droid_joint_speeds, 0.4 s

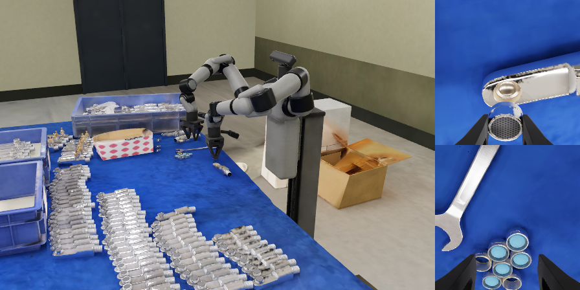R joints 26 129 57 -131 -39 -72 -19, 341 -230 84, 1 0 -100, -52 85 0, 42. L joints -80 29 -84 -114 -20 -17 -78, 292 -38 55, -1 10 -100, 10 99 10, 22. Camera 910 1703 780, -32 -88 -34, -94 34 0

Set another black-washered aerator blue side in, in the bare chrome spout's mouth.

[0.00, 0.00, 0.00, 0.00, 0.00, 0.00, 0.00, 0.54, -0.01, 0.02, -0.06, -0.07, -0.06, 0.09, 0.03, 0.88]
